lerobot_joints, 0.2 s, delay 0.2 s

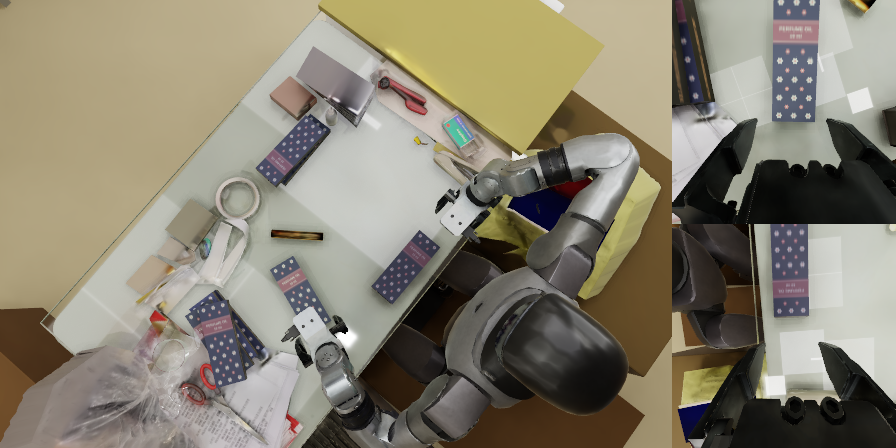R joints -33 -90 54 -39 36 29 33, 156 -149 89, 2 41 -91, 100 -7 -1, 59. L joints -12 42 7 -28 -53 92 6, 231 200 54, 39 -15 -91, -34 -94 0, 79. Camera 239 115 1131, 9 -10 -99, -78 -63 -1
{"right_j1.pos": -33.1, "right_j2.pos": -90.2, "right_j3.pos": 54.4, "right_j4.pos": -38.5, "right_j5.pos": 35.7, "right_j6.pos": 29.4, "right_j7.pos": 33.4, "right_grip.pos": 73, "left_j1.pos": -11.6, "left_j2.pos": 42.3, "left_j3.pos": 6.5, "left_j4.pos": -28.1, "left_j5.pos": -52.5, "left_j6.pos": 91.8, "left_j7.pos": 6.4, "left_grip.pos": 97}

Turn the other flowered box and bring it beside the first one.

{"right_j1.pos": -33.1, "right_j2.pos": -90.2, "right_j3.pos": 54.4, "right_j4.pos": -38.5, "right_j5.pos": 35.7, "right_j6.pos": 29.4, "right_j7.pos": 33.4, "right_grip.pos": 74, "left_j1.pos": -13.0, "left_j2.pos": 42.2, "left_j3.pos": -5.1, "left_j4.pos": -18.4, "left_j5.pos": -46.3, "left_j6.pos": 78.9, "left_j7.pos": 5.0, "left_grip.pos": 90}
